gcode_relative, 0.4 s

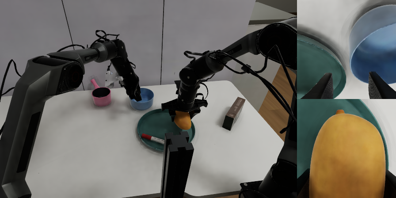R 324 -154 61, 20 -1 -98, -3 -100 0, 61. L 436 1 100, 8 -34 -94, 99 -4 10, 33. Camera -194 54 563, 79 -12 -61, -15 -99 0

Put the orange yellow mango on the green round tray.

T1 G91 G1 X-1.5 Y0.2 Z-13.0 A0.1 B-0.2 C-0.1 S20.8
T2 G91 G1 X-0.5 Y-0.4 Z-0.8 A0.0 B0.0 C0.0 S33.7
